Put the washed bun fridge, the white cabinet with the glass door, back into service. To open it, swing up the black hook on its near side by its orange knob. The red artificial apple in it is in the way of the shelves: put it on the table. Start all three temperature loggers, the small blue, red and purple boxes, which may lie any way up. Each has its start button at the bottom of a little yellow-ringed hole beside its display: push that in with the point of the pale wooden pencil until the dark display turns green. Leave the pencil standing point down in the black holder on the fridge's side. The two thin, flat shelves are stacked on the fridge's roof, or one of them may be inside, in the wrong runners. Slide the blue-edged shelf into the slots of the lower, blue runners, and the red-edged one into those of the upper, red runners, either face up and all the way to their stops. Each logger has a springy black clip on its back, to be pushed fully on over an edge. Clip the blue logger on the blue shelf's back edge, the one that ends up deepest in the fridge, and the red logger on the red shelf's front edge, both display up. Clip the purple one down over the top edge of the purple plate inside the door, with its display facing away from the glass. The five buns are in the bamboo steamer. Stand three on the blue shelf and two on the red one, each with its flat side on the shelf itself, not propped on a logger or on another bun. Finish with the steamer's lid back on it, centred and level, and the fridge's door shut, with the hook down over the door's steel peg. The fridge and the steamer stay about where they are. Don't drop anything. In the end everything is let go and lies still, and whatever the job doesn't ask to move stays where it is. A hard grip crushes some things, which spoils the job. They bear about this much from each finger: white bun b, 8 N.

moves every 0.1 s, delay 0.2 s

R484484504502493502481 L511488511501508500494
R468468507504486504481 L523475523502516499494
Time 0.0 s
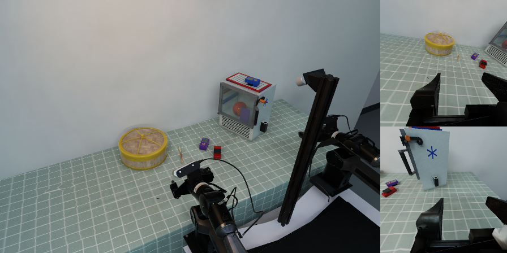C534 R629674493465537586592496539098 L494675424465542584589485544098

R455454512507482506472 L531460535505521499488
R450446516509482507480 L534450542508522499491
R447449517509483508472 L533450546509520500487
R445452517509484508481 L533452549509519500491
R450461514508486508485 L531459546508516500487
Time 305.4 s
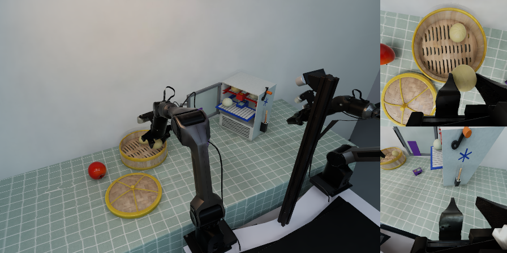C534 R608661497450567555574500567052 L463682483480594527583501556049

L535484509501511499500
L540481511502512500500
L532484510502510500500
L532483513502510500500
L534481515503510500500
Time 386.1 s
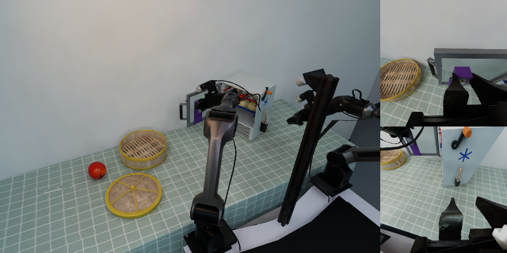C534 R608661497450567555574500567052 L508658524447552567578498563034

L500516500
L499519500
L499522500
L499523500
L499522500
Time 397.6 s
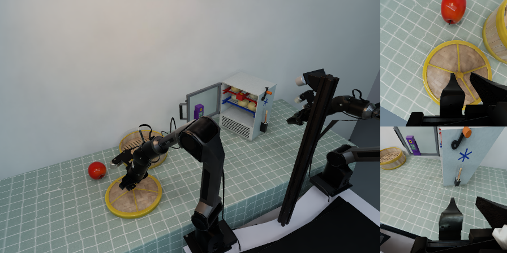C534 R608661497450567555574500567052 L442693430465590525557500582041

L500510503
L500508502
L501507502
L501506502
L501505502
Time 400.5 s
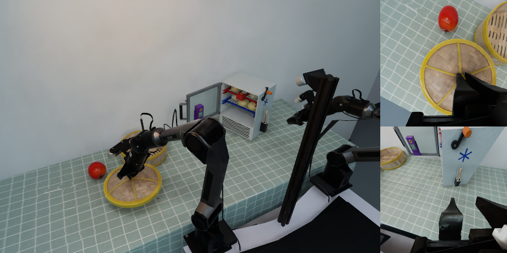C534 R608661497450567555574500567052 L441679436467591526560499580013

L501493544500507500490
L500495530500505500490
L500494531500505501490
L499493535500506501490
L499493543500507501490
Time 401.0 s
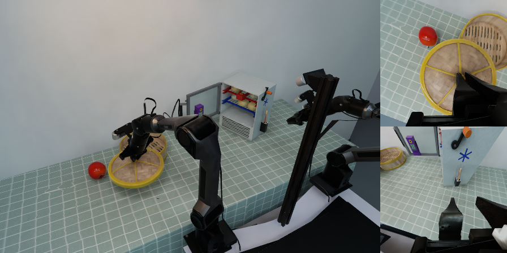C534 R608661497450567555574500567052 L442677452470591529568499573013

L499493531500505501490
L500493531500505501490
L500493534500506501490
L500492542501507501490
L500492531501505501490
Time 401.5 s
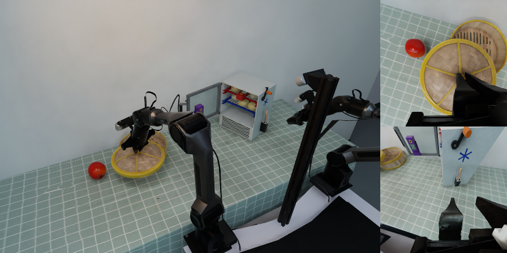C534 R608661497450567555574500567052 L442677466473591531575499567013

L501492531500506501490
L501492535500507501490
L501492542500508502490
L502492531501506501490
L502494527501505501490
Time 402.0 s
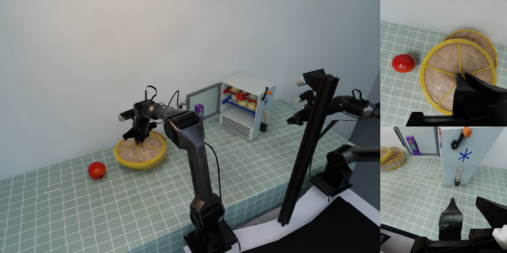C534 R608661497450567555574500567052 L442677481476591534580499560013

L501495524500505501490
L500496525501505501490
L502495523501505501490
L502494518501503501490
L501496512
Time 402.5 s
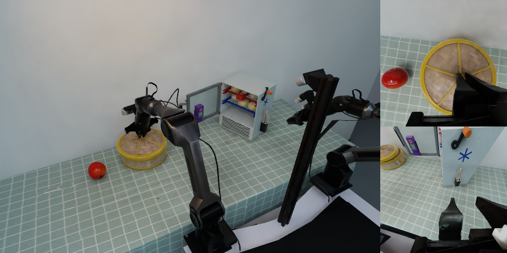C534 R608661497450567555574500567052 L442679491478591535584500554013

L501499507
L500500504
L500500503
L500502503
L500503503
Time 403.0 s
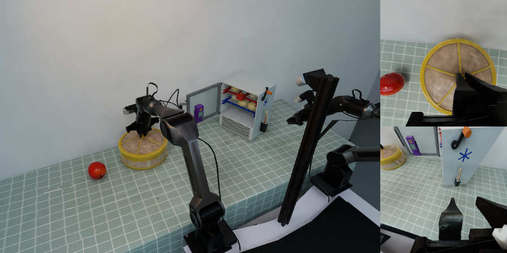C534 R608661497450567555574500567052 L443680494478591535585500553013

L500502502
L500502501
L500502501
L500502501
L500502501
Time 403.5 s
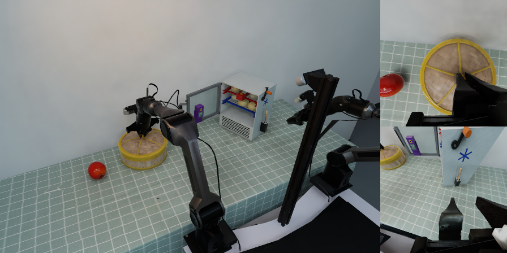C534 R608661497450567555574500567052 L443681494478591536585500553013

L500502501
L500502501500500500522
L500502501500501500522
L501501501500501500516
L501498500
L500496501
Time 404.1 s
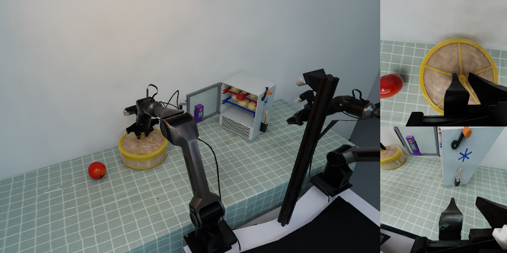C534 R608661497450567555574500567052 L442682494478591536585500552034

L500496501
L500496501
L500496501
L500497500
L500497500
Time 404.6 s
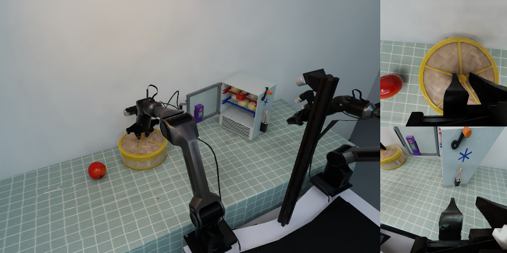C534 R608661497450567555574500567052 L443682494478591536585500552034

L500497500
L500497500
L500497500
L500498500
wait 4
R509497512503506499500 L502488494
R518494524507512498500 L503476488500499500500
R518494525507513498500 L503477488
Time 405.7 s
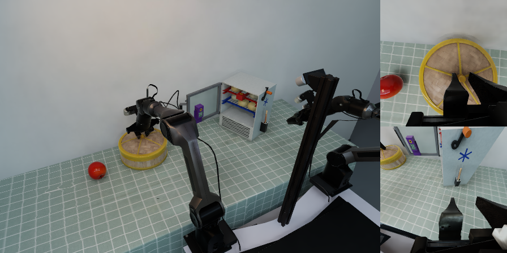C534 R609661497450567556574500567052 L443681494478590537585500552034

R520489529510514499500 L492481486501496506500
R522486532513515500500 L480487484502493512500
R518487526511512500500 L479493486502493512500
R515483527513510501491 L476491489505494515506
R514479529516510502491 L474488491507495518506
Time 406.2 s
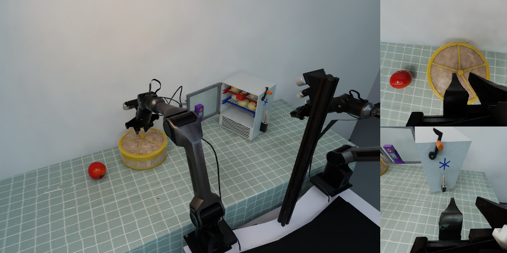C534 R617656509464558573586491550052 L441672489468587537583506556034

R510482523513507502495 L478490494506496515500
R502477521515503506500 L479485497508499516500
R495473521518499507500 L481482499510501517500
R490466521521497509492 L485479505513505518500
R488463518523495510492 L490478510515508518500
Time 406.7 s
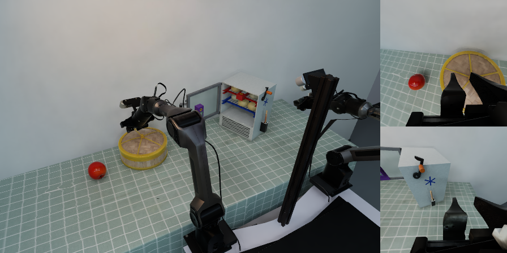C534 R620648519468540586591488540043 L433666487450575544578517560039

R483465511521491510500 L501480516515512515500
R479469505519488510500 L510482520515516512500
R471483493510482509500 L516484523515518510500
R464496485503477507500 L519484524515519509500
R463512477494476504500 L521484524515518508500
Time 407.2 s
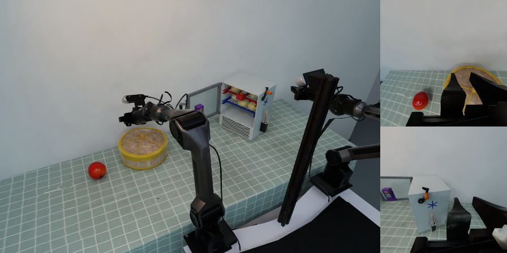C534 R613634523454509588588489547036 L434657494446553566583522551039

R465522474489476502500 L522483524515518509500
R466526483488481500500 L524485524514519508500
R465526492489485500500 L527487524514520506500
R476518498493491499500 L532495523511522503500
R488507500497496500500 L536504521509523500500
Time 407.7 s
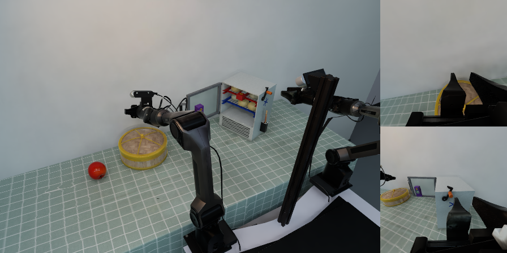C534 R599640516430516570570498571036 L443648504461530587591524533039

R496500501 L539511518506524497500
R498497501 L541515516504525496500
R499496501 L542518513501525494500
R499496501 L542519511500525493500
R499497501 L541519507499525492500
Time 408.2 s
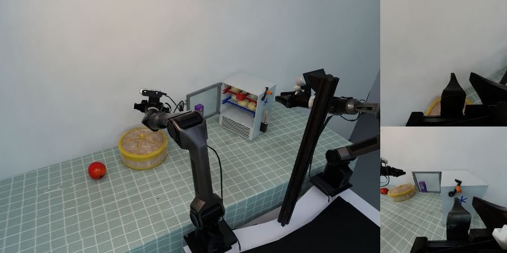C534 R596644516428519567568501573036 L458649512491521597598521504039

R499498500 L540521504498525492500
L527517501497517494500
L523518499496515494500
L520518498496514494500
L521518497495515493500
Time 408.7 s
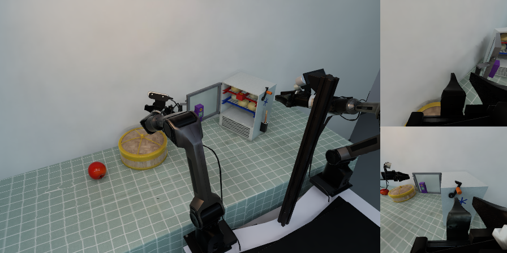C534 R596643516428518567568501573036 L472654514520522595596513476039

L515515497496511495500
L512514496496509495500
L510514496496507496500
L509514496496507495500
L508514496496507496500
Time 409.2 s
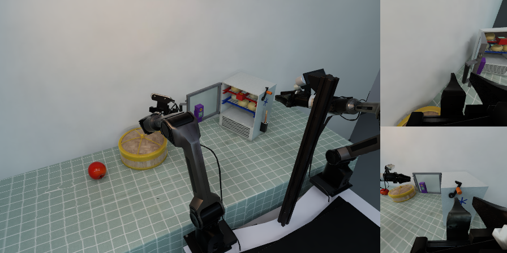C534 R596643516428518567568501573036 L478657514535524591592508462039

L508513496497507496500
L507513496497506496500
L507512496496506496500
L506511497497505496500
L503509497497503497500
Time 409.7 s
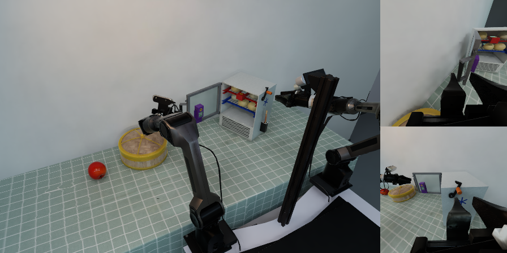C534 R596643516428518567568501574036 L482660513543525587589504455039

L501508498498502497500
L500508498498501498500
L500507498
L500507498
L500506498
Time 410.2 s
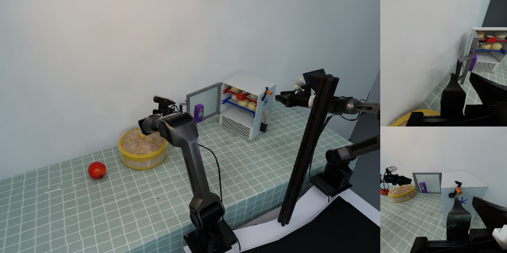C534 R596643516428518567568501574036 L483661513545526586588502453039

L500505499
L500503499
hold
hold
hold
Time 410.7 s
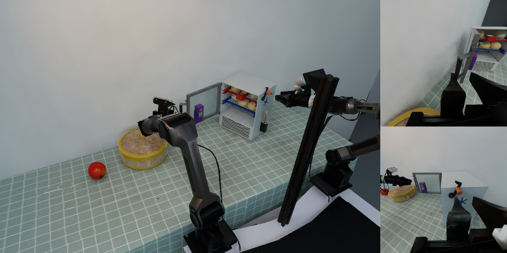C534 R596643516428518567568501574036 L482663512546526585588500452039

L506502508
L511504515500501499500
L512505520
L512504523
L509502522
L507502521
L503500516
L501499511
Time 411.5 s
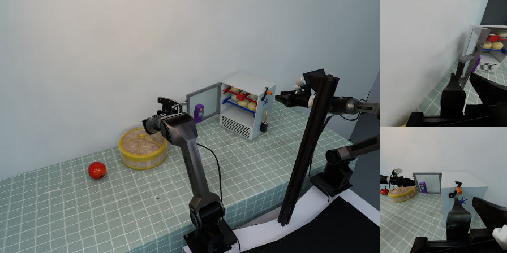C534 R596643516428518567568501574036 L488665519548526584587499450039

L499498507
L499498506
L499497505
L500497505
L500498504501499500495
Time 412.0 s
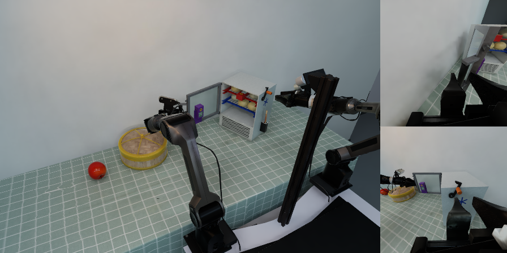C534 R596643516428518567568501574036 L488666521548526584587499451039

L501498503500499500495
L502498501500500500492
L501499500500500500492
L499499499500500500492
L499499499500500500492
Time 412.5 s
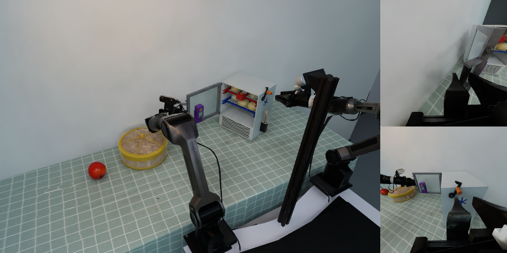C534 R596643516428518567568501574036 L488666522547526585588499452029

L499499499500500500492
L499499499500500500492
L499500499500500500492
L499500499500500500493
L500499499500500500494
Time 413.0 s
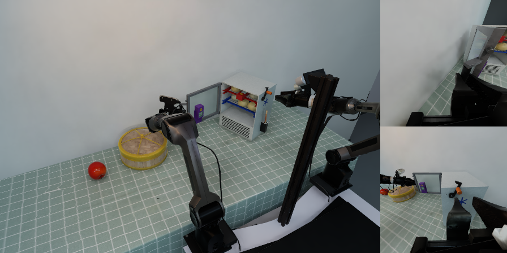C534 R596643516428518567568501574036 L488666522547526585588499452015

L500499500500500500495
L500500500500500500495
L509500488500498500506
L519501476500497500500
L521501473500495500500
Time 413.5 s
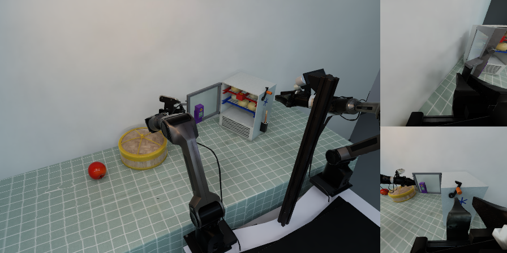C534 R596643516428518567568501574036 L489666521546526585588500452014

L524501473500495500500
L527501473500494499500
L526501476500495499500
L528501477500495499500
L531501477500495499500
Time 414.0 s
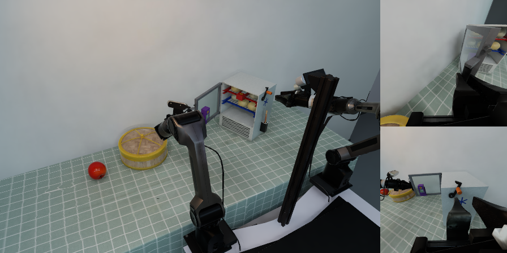C534 R596643516428518567568501574036 L499666509541527587590500457014

L530500479500496499500
L532500482500496499500
L535500483500495499500
L533500485500495499500
L536500487500496499500
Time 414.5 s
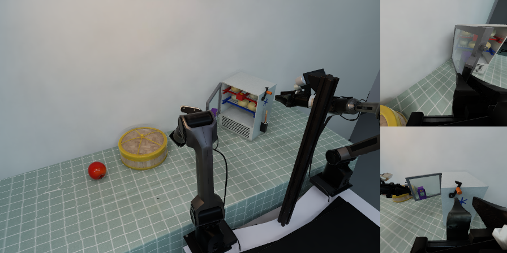C534 R596643516428518567568501574036 L513666501536527589593500462014

L538499489501496499500
L536499490501497499500
L537499493500497499500
L539499495500497499500
L537499497
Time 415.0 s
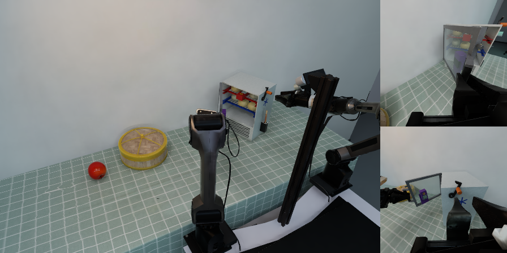C534 R596643516428518567568501574036 L528666497532526591594500467014

L538499500500497499500
L540498502
L540498502
L541498506501499499500
L543498509
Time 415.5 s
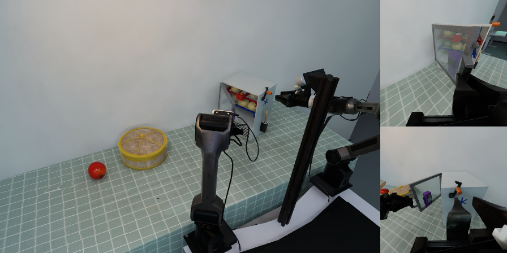C534 R596643516428518567568501574036 L543666497529527592595500470014

L541498509
L540497513501499499500
L540497515
L533497513
L528497513
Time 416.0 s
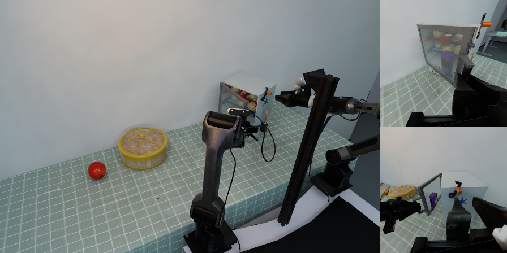C534 R596643516428518567568501573036 L559666502527527592596500472014

L525497513
L521497511
L518497510
L516497509
L513497507
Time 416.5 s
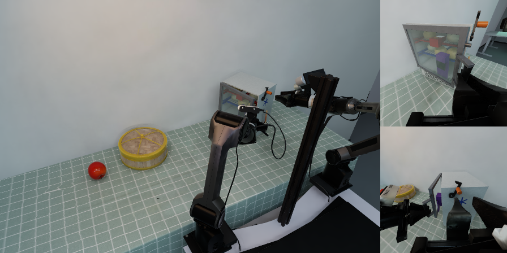C534 R596643516428518567568501574036 L567666506527527592596500472014

L511497506
L511497506
L511497506
L511497506
L511497506
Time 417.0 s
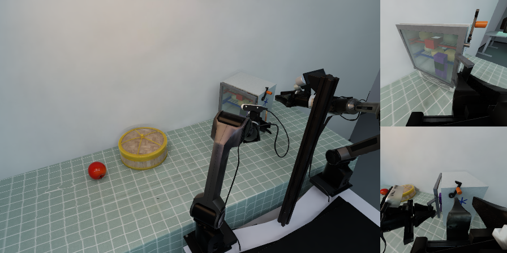C534 R596643516428518567568501573036 L571666509527527592596500472014

L510497505
L508497504
L507497503
L506497502
L505497501
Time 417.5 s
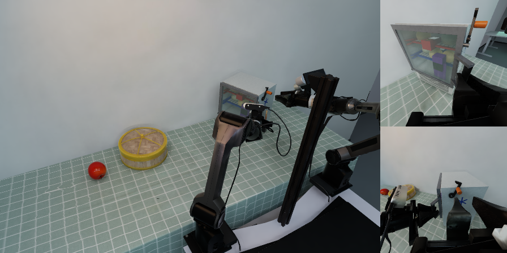C534 R596643516428518567568501573036 L573666511527527592596500472014

L505497501
L505497501
L504497501501500500517
L504497501501500500517
L502500500500500500510
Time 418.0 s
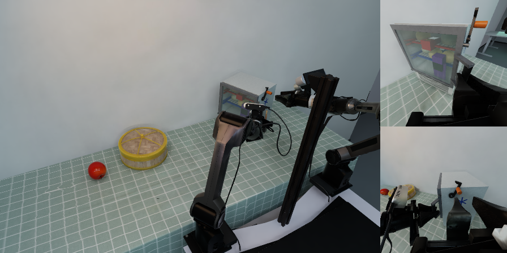C534 R596643516428518567568501573036 L574665511527526593596499472020

L499504499
L497505500
L497505500
L498504499
L498503499
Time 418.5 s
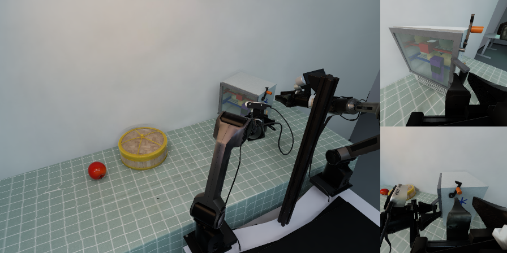C534 R596643516428518567568501573036 L575664511528525593596499472030

L498503499
L498503499
L499501500
hold
hold
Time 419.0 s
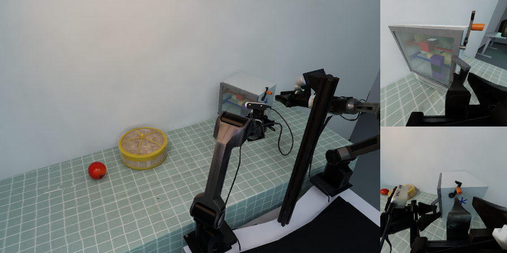C534 R596643516428518567568501573036 L575665511527526593596499472030

hold
R492500506 L496497490
R484500511 L494495480
R483500514501500499500 L490490468
R487503515 L491483462
R491503512 L492482466503500499500
R492502510 L492482466503500499500
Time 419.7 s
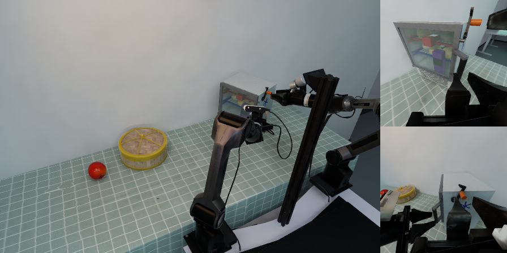C534 R590643520427519566567500574036 L571665502527529592596500472030

R492502509 L491483463
R493502508 L491484464
R495502506 L494487478
R497501504 L498490490
R499501503 L500492497
